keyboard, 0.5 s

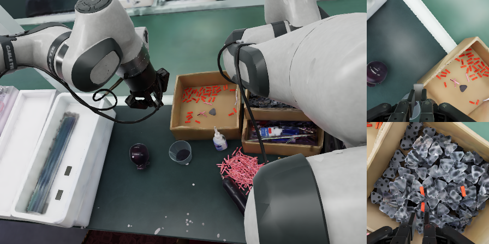R 84 740 463, 1 100 0, 93 0 37, 17. L -252 707 463, 1 100 -1, 75 0 66, 14. Camera 866, -22 85 48, 97 25 0

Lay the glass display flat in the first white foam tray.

R> w1 L> a58 r8 s16 e10 x14
